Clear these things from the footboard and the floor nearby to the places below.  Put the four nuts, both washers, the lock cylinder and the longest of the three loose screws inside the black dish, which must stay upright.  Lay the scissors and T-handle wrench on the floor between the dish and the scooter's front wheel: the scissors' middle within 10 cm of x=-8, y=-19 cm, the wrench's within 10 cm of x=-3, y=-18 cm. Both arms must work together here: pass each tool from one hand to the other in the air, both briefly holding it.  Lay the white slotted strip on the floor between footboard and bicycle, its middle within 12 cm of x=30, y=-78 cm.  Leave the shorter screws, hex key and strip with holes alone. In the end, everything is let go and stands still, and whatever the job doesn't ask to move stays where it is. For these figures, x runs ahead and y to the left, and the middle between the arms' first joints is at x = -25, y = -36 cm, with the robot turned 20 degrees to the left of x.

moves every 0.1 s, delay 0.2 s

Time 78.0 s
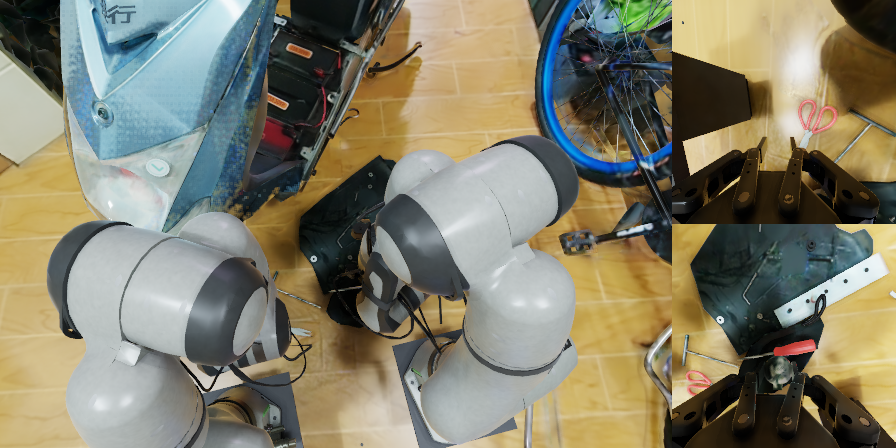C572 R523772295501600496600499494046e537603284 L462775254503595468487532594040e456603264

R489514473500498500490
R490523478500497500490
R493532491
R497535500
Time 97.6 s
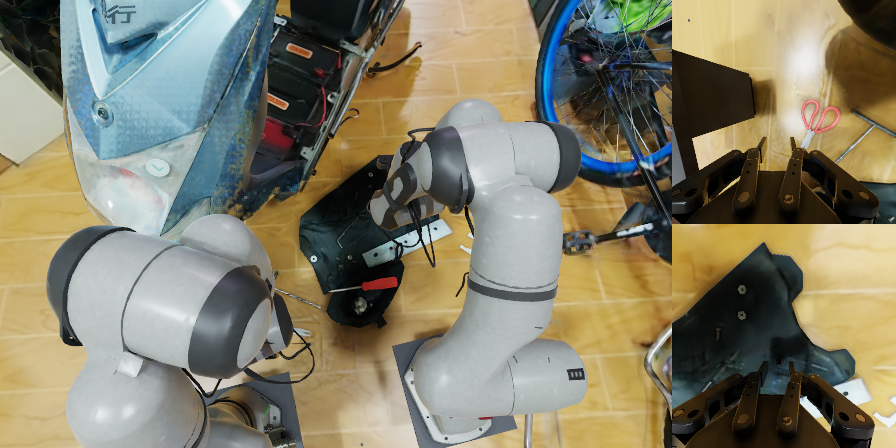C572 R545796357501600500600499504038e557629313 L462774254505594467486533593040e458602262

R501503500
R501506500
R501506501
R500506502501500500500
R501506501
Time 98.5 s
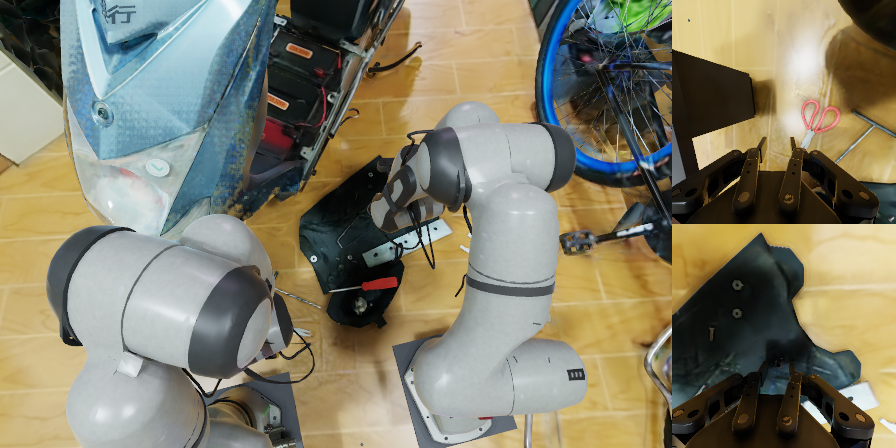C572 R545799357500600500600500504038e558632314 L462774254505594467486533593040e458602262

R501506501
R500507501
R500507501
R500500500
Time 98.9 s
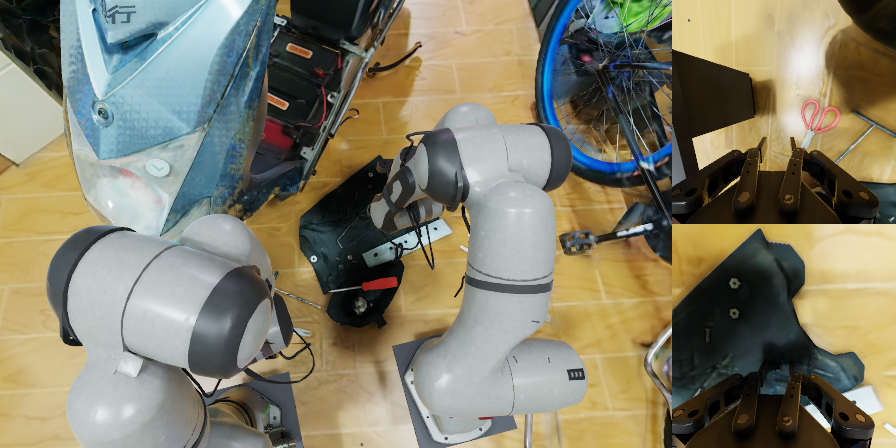C572 R545801357500600500600500504038e557634315 L462774254505594467486533593040e458602262

hold
R500499500
hold
hold
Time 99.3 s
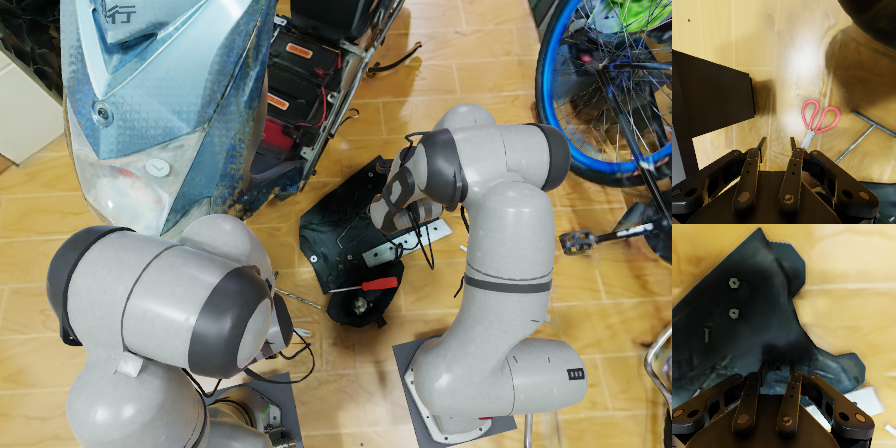C572 R545802357500600500600500504038e557634315 L462774254505594467486533593040e458602262

hold
R501499500500500500462
R501499500500500500462
R500500500500500500464
R500500500500500500474
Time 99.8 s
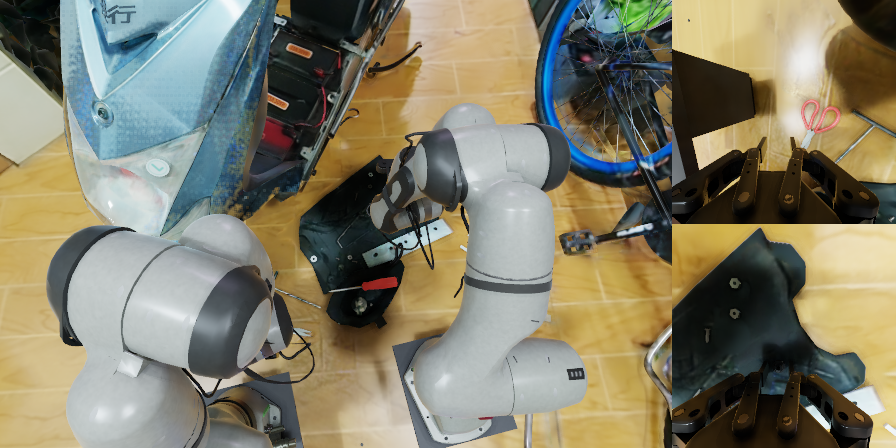C572 R545801357501600500600499504031e557634315 L462774254505594467486533593040e458602262

R500500500500500500480
R500500500500500500481
R500500500500500500482
R498484496
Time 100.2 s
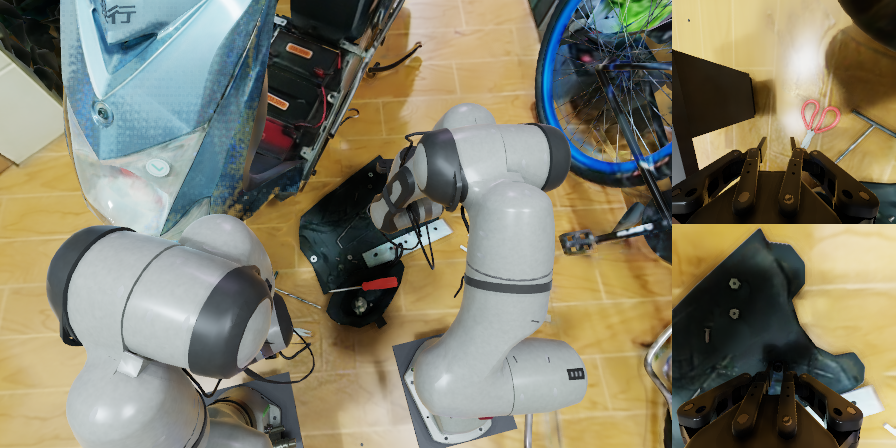C572 R545801357501600500600499504018e557633314 L462774254505594467486533593040e458602262

R496468492
R491465481
R488477472498501500490
R486489469
R486489472
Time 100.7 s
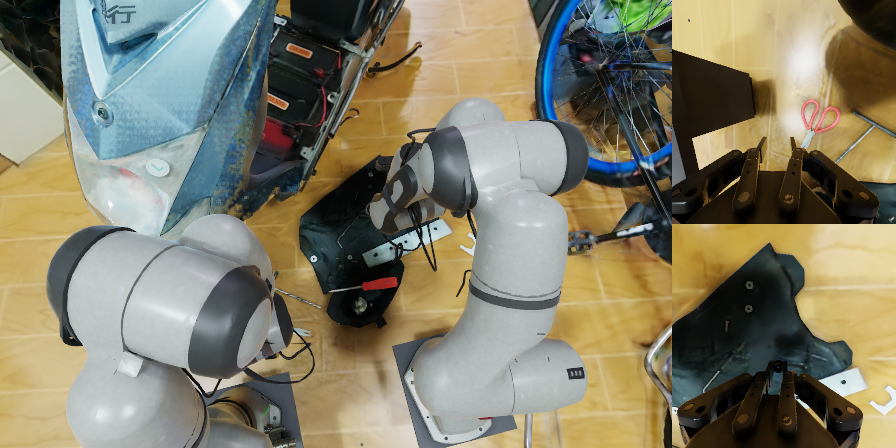C572 R543791352501600500600499504018e556624309 L462774254505594467486533593040e458602262

R487487470
R487490469
R486491470499501500490
R487491471
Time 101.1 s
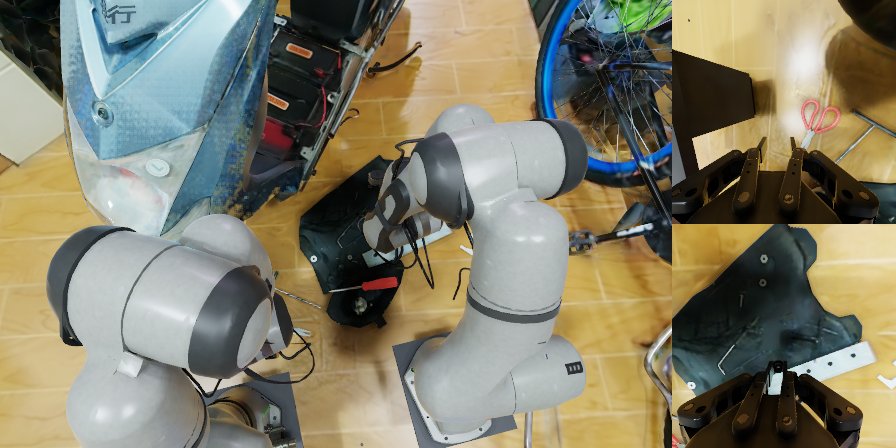C572 R537786339500600499600500504018e551618305 L462774254505594467486533593040e458602262

R487490471
R486490469
R485491469500501500490
R486491470
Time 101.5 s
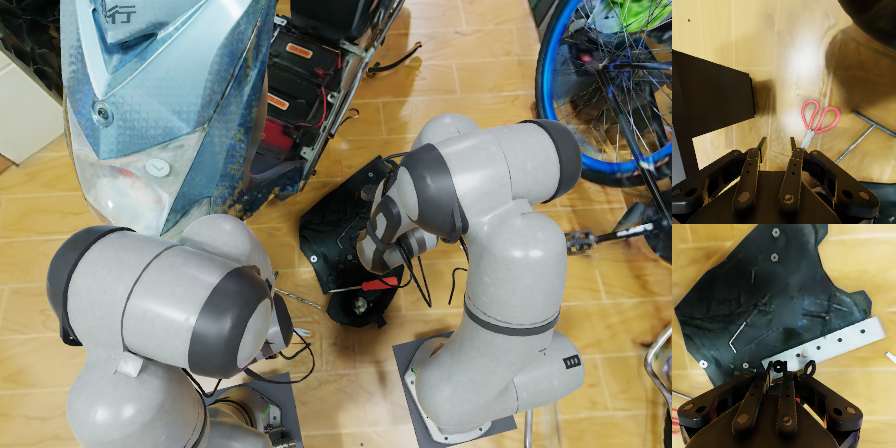C572 R532783326500600497600500503018e546613300 L462774254505594467486533593040e458602262

R486492470499501499490
R485493469
R485494470
R485496469
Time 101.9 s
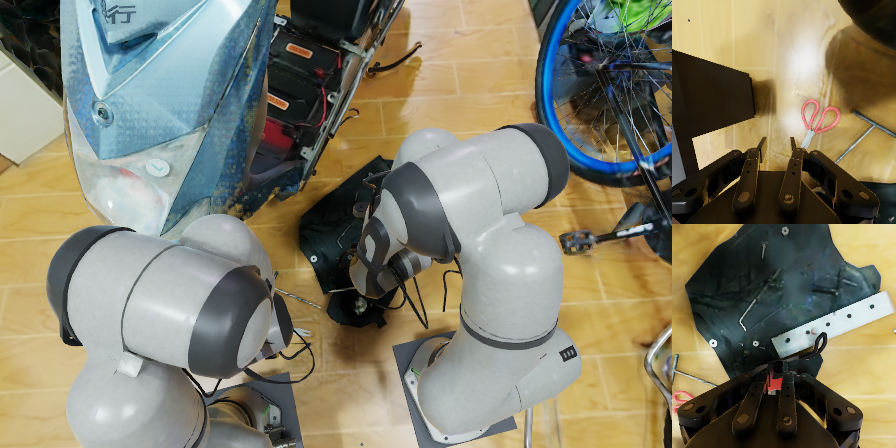C572 R526779313501600496600499502018e540610294 L462774254505594467486533593040e458602262

R486498468499501501490
R486498472
R486499473
R485500471
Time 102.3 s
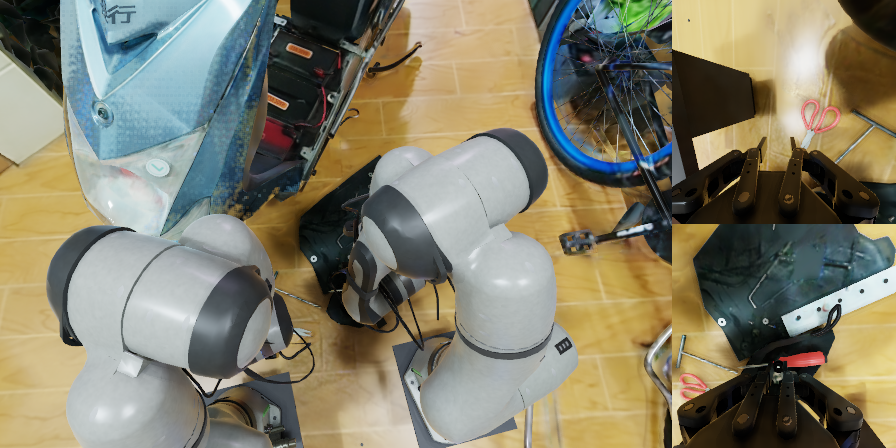C572 R520778300501600495600499501018e534608289 L462774254505594467486533593040e458602262

R487500475
R489507478
R489514477499501500490
R490514480
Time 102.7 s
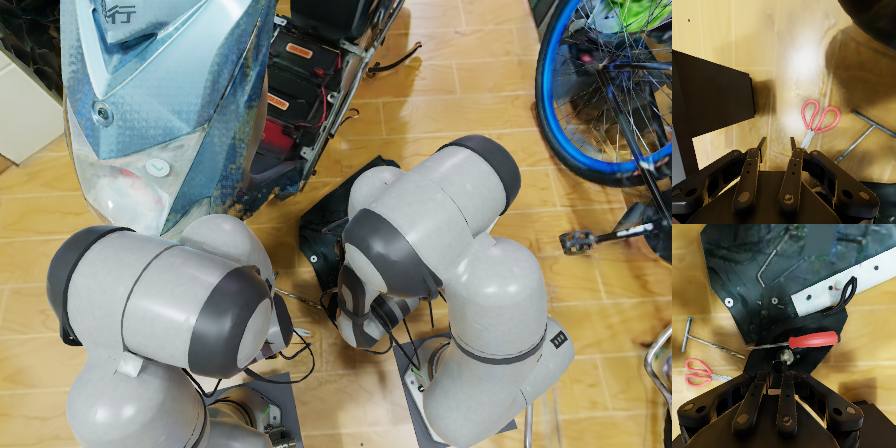C572 R515778289501600495600499501018e527609286 L462774254505594467486533593040e458602262

R492519488
R496523496
R496527495
R496516498
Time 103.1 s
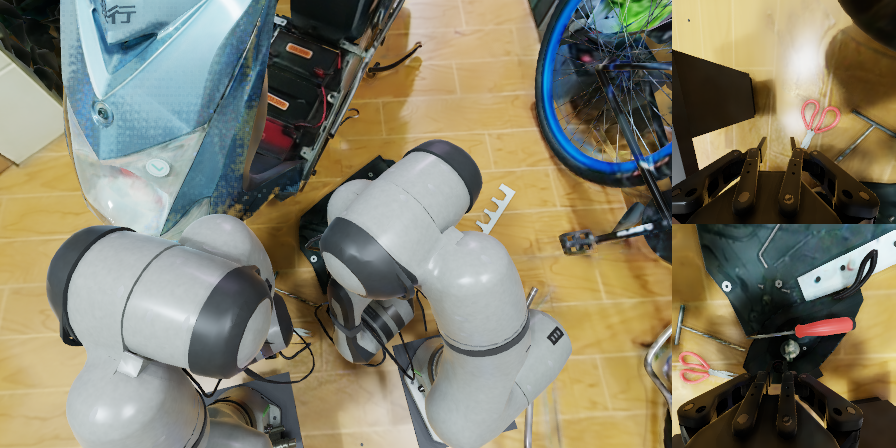C572 R512784282501600494600499500018e520616288 L462774254505594467486533593040e458602262

R498510500
R500510501
R500514501
R498512501
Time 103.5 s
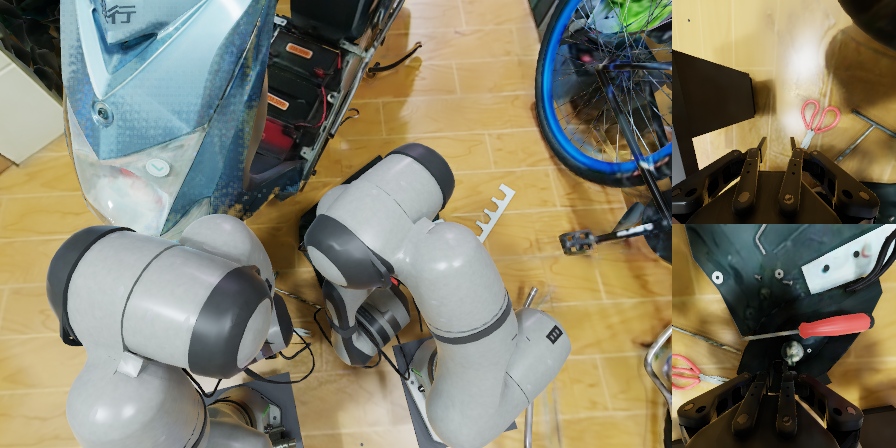C572 R511791280501600495600499500018e516624292 L462774254505594467486533593040e458602262

R498509500
R499508500
R499508500
R499508501
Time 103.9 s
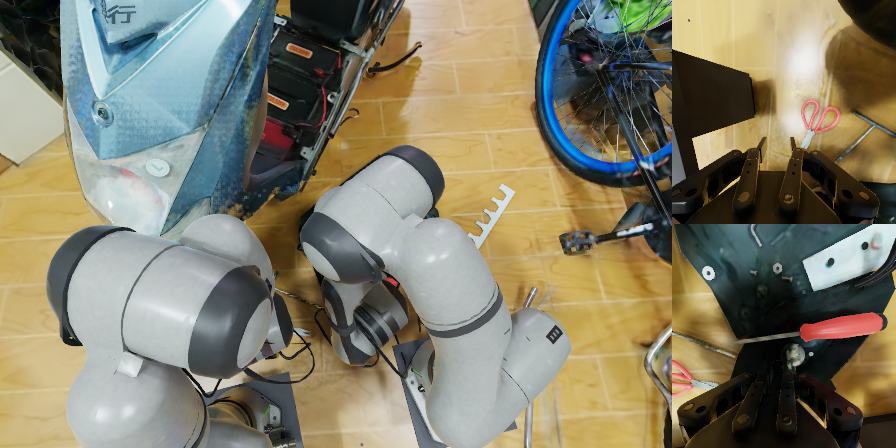C572 R511796280501600494600499500018e514629294 L462774254505594467486533593040e458602262

R499507501
R499505501
R499502500
hold
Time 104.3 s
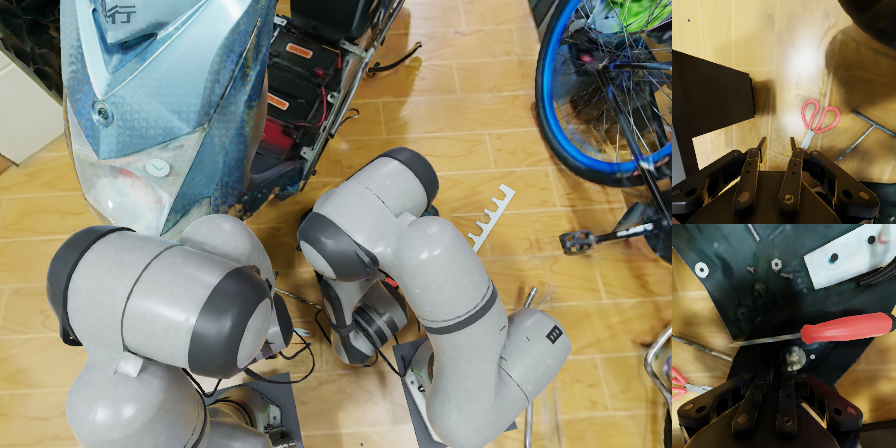C572 R512798281501600495600499500018e513632295 L462774254505594467486533593040e458602262

hold
R499500500500500500514
R499500500500500500508
R499482500500500500508
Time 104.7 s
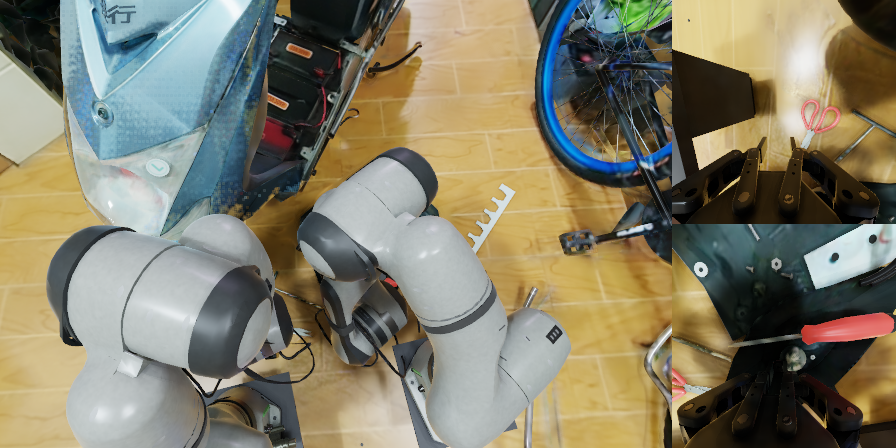C572 R511799281501600495600499500018e513632295 L462774254505594467486533593040e458602262

R499465500
R501450507
R502450515
R504470527500502500500
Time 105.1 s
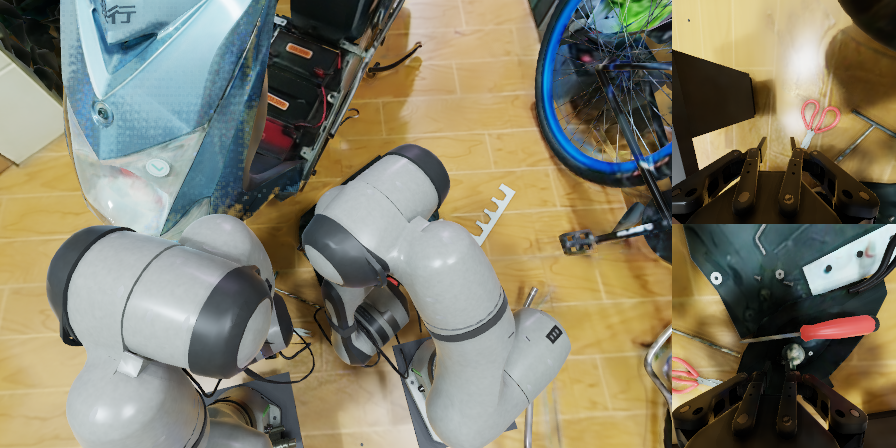C572 R511790282500600495600500501026e516624291 L462774254505594467486533593040e458602262

R505487531500503500500
R504499532
R502499533500501500500
R502499534500502500500
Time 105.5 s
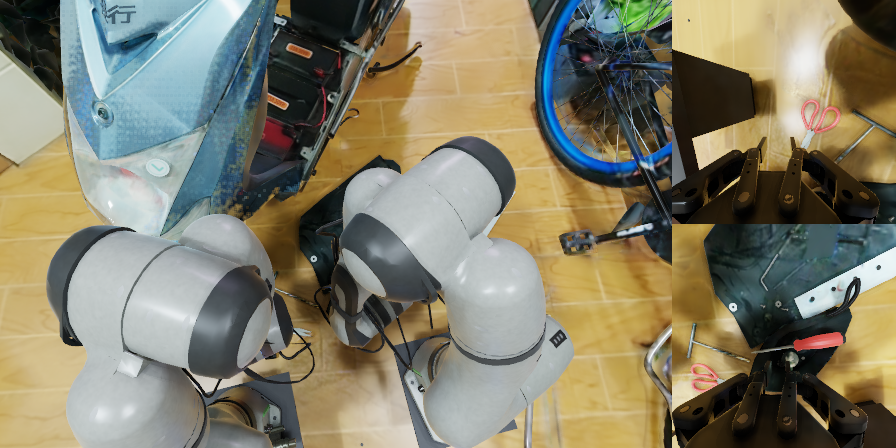C572 R512778293500600496600499497026e528608286 L462774254505594467486533593040e458602262

R503501534500502500500
R503503535500502499500
R503505535500502499500
R502505534500502500500
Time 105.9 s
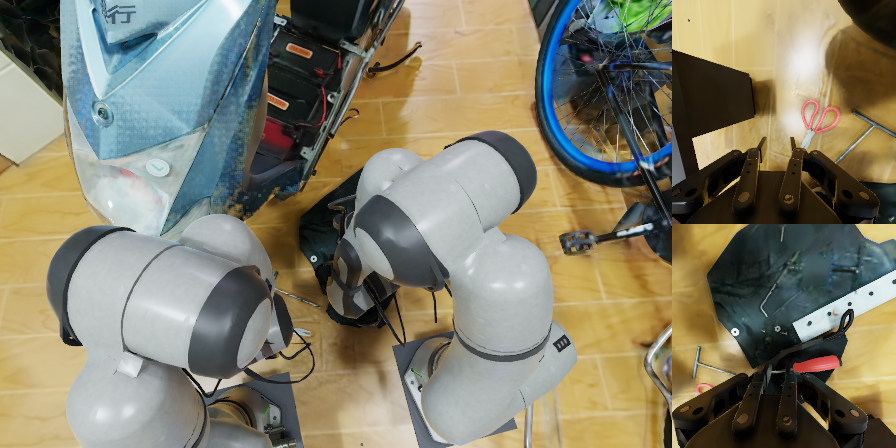C572 R513778307500600497600500494026e532608289 L462774254505594467486533593040e458602262

R503507534
R504509534500502500500
R502510533
R501510533500502500500
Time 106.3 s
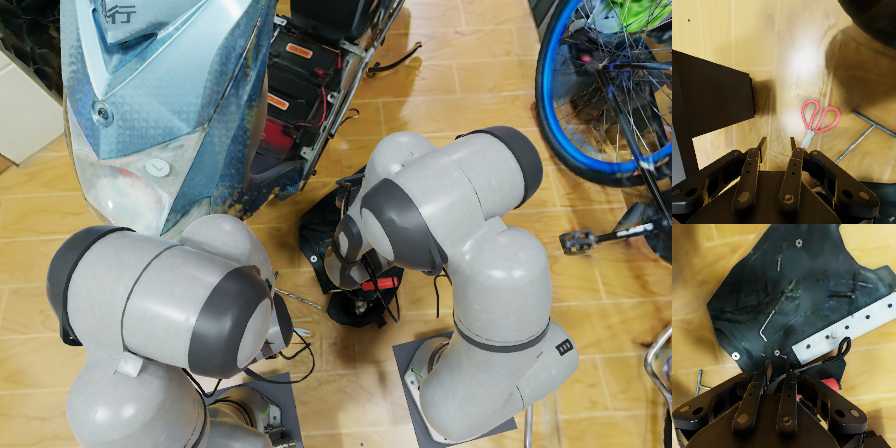C572 R514780322500600498600499491026e535611293 L462774254505594467486533593040e458602262

R503509534
R504510535500502500500
R502511533500502500500
R501511533500502500500
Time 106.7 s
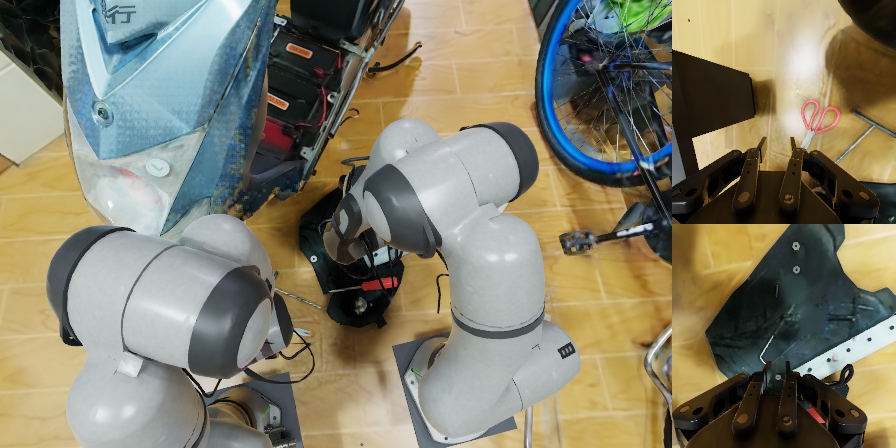C572 R515783336500600499599499488026e536616299 L462774254505594467486533593040e458602262

R503510533500502500500
R504510535500502500500
R502510533500502500500
R501510531500502500500
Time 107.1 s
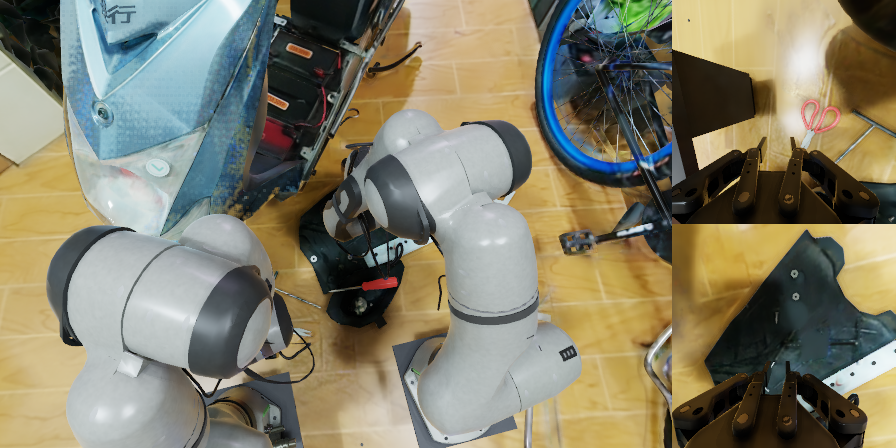C572 R516787350501600500599499485026e537622304 L462774254505594467486533593040e458602262

R501507519
R501507514
R501507513500501500500
R501508516
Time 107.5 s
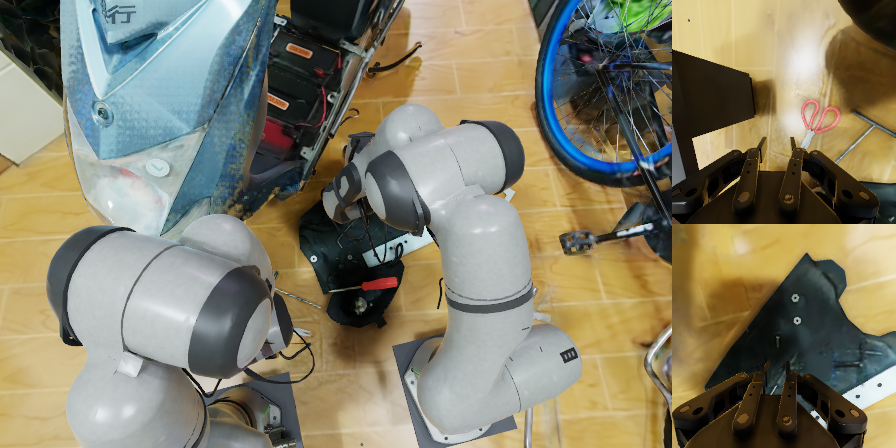C572 R516791361501600500598499483026e538628308 L462774254505594467486533593040e458602262

R501507513
R500505509
R501504507
R501504506
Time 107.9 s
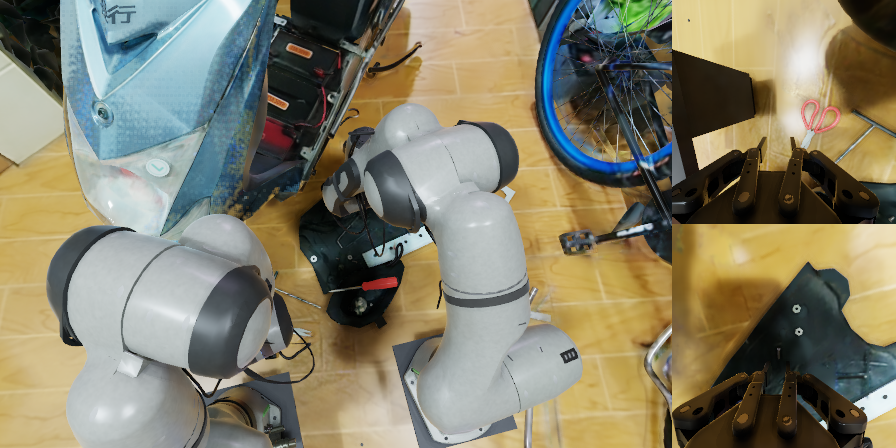C572 R516793366501600501598499482026e538632310 L462774254505594467486533593040e458602262

R501504507
R501504507500501500500
R501503506
R500502503
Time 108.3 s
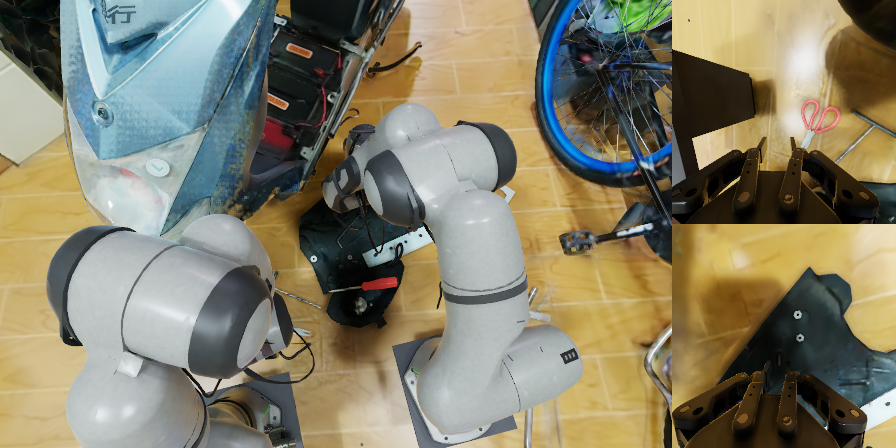C572 R517795369501600501598499482026e538634311 L462774254505594467486533593040e458602262

hold
hold
hold
hold
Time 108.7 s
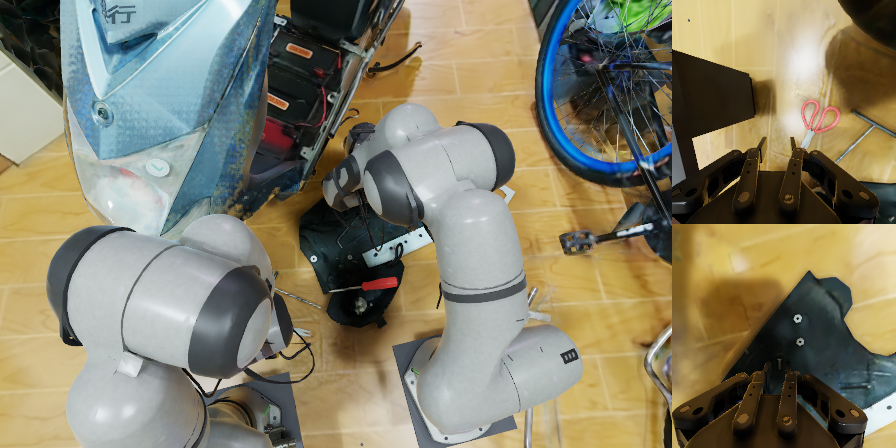C572 R517795370501600501598499481026e538635311 L462774254505594467486533593040e458602262

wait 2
R500503500
R501506500
R501507500
R501506501499500501500
R500506500
R500505500
R500506500
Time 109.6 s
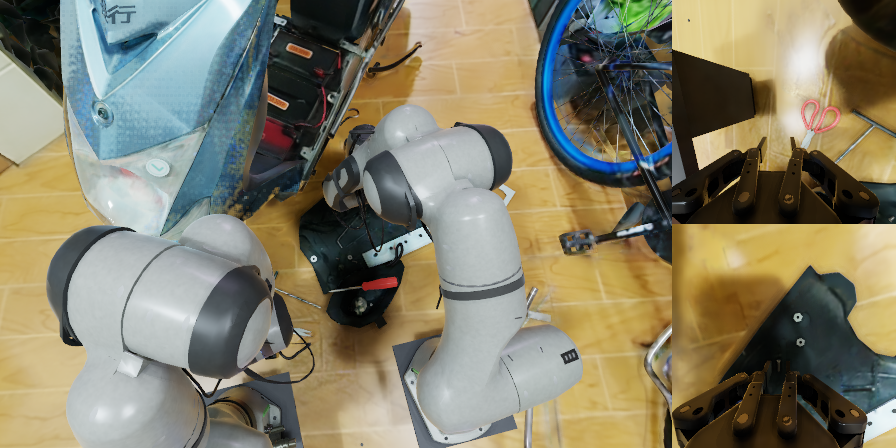C572 R517798370501600500598499481026e538637312 L462774254505594467486533593040e458602262

R499506501
R500506501
R500506501
R500506501
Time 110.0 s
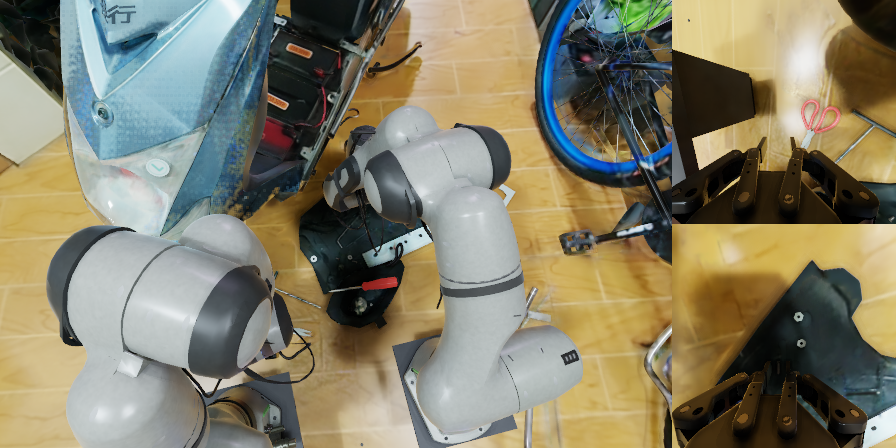C572 R517801370500600499598499481026e539639313 L462774254505594467486533593040e458602262

R500500500
R500500500
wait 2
R500500500500500500474
R500500500500500500474
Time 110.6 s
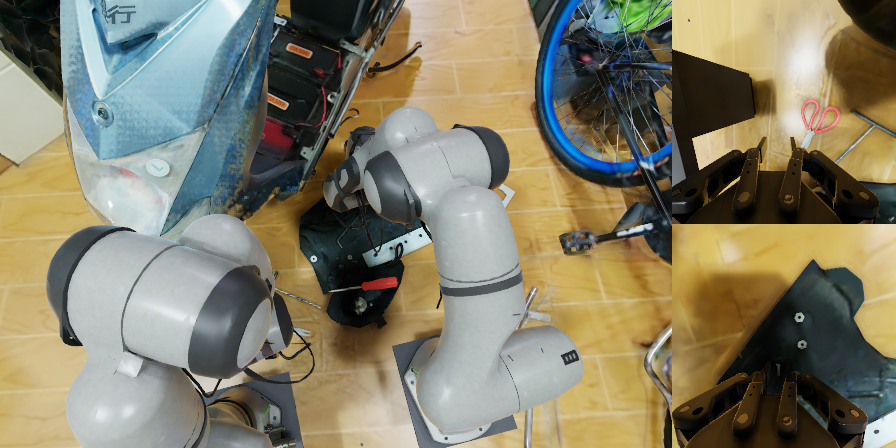C572 R517801370500600499598499481026e539640313 L462774254505594467486533593040e458602262

R500500500500500500476
R500501500500500500486
R500500500500500500494
R500500500500500500494
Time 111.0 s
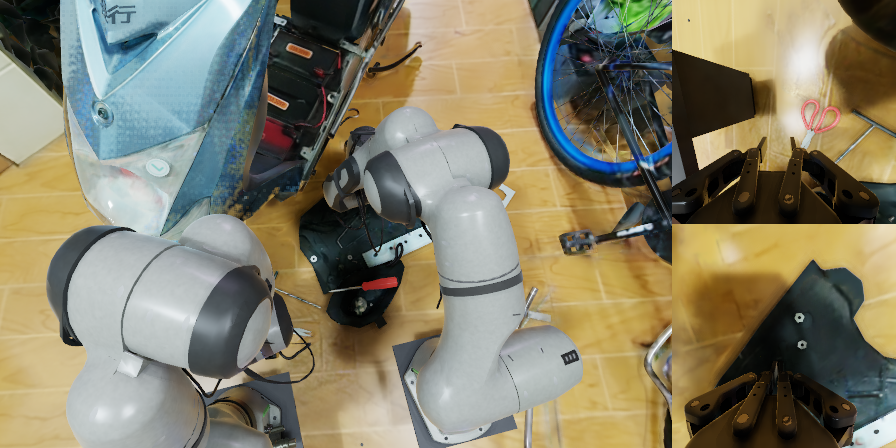C572 R517801370500600499598499481006e539639313 L462774254505594467486533593040e458602262

R500483494500499500494
R500466489
R501464477499499500494
R502477468499498500494
R502490465
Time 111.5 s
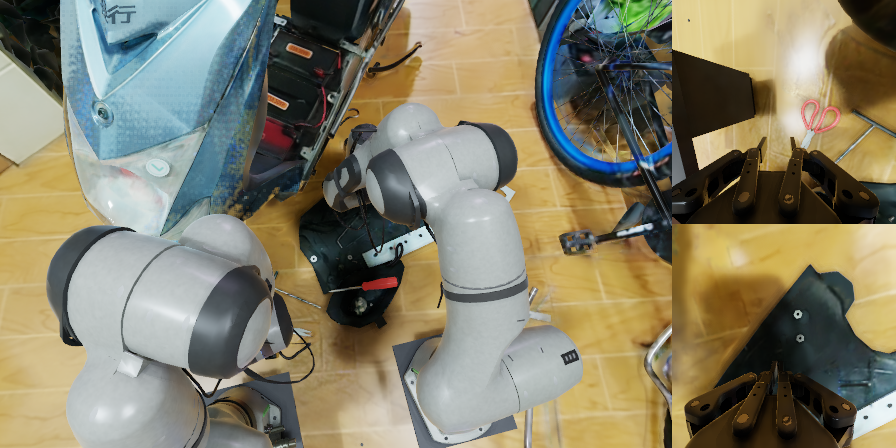C572 R517793367500600499598500482006e539633311 L462774254505594467486533593040e458602262

R501493480
R501489479500499500494
R501491474499498500494
R502490462499497500494
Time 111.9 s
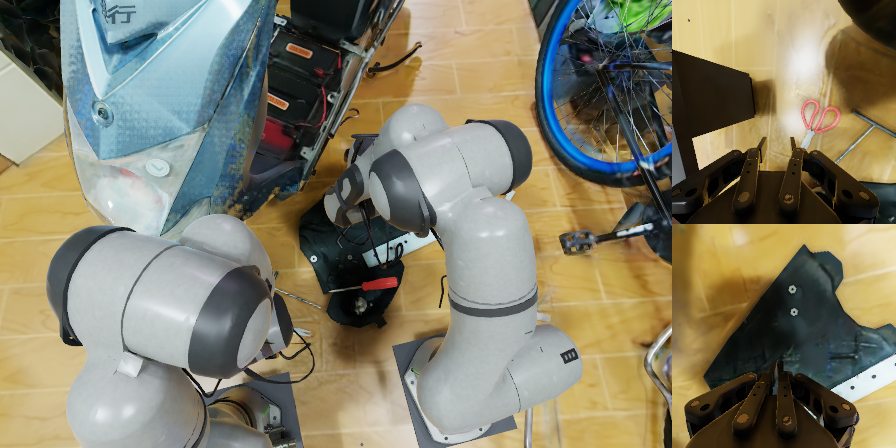C572 R517788356500600499599500484006e539624306 L462774254505594467486533593040e458602262

R500492478
R501493479
R501493474500499500494
R501490463500498500494
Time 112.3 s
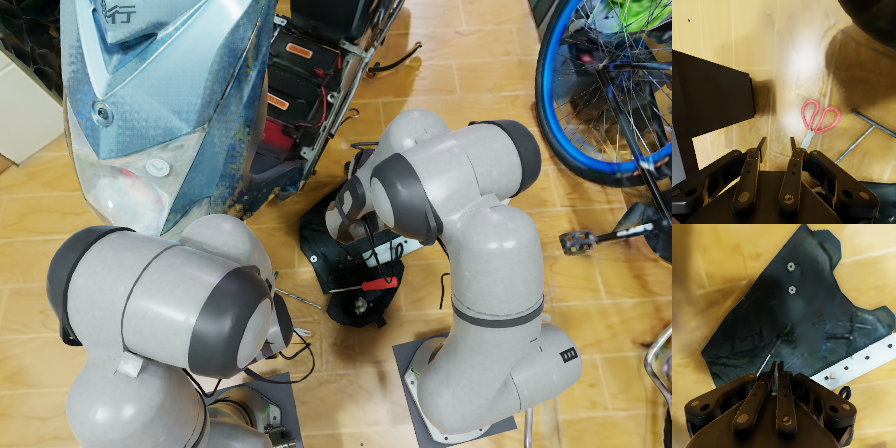C572 R518785344500600497599499487006e539619302 L462774254505594467486533593040e458602262

R500491477
R501493479500499500494
R502493474
R501490463500498500494
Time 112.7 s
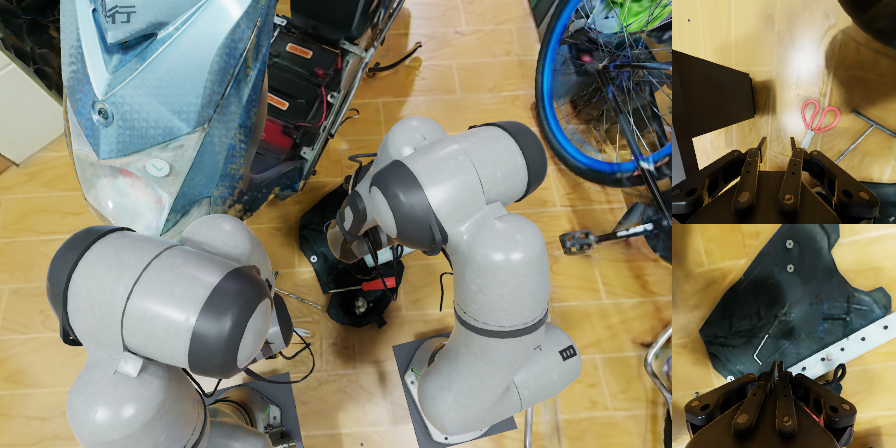C572 R518783333501600497599499489006e538614298 L462774254505594467486533593040e458602262

R500491477
R500494479500499500494
R501495474500498500494
R501493462500498500494
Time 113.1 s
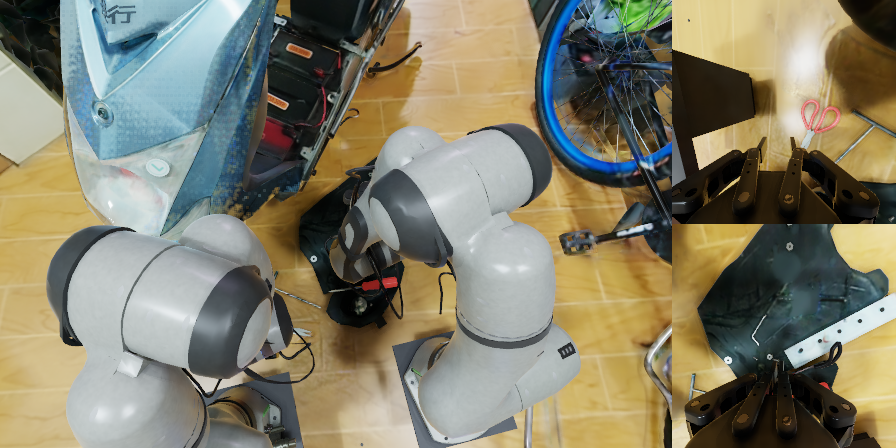C572 R519780322501600497600499492006e537611294 L462774254505594467486533593040e458602262

R500494476
R500497479500499501494
R501498474499498501493
R502497462
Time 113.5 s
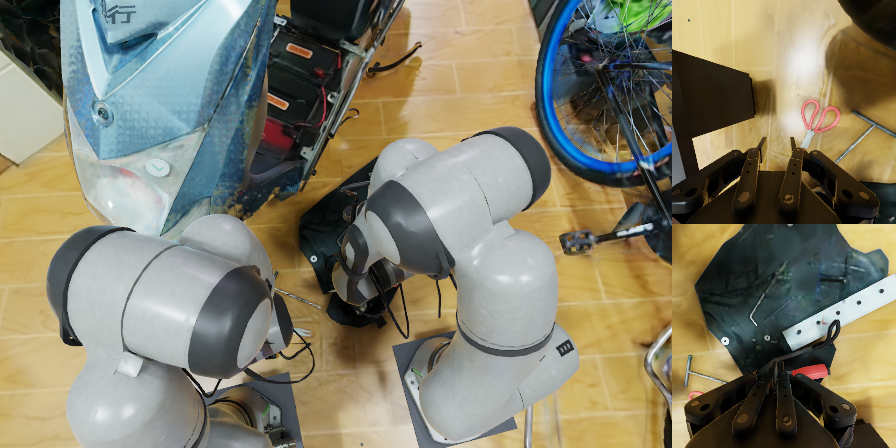C572 R519779310501600496600499494006e536608291 L462774254505594467486533593040e458602262

R500497478
R499498480501499500494
R500499474500498500494
R501499470
